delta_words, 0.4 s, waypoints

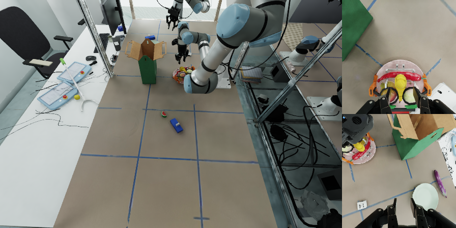R 4 694 1440, -28 96 -8, -92 -24 32, 37. L 105 847 1155, 4 100 -5, 79 0 62, 57. Camera 996, 1 83 57, 100 -1 0

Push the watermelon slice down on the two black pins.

R left 116 down 87 away 80 tipaway 9 ccw 12 tipright 4 close 1 L right 0
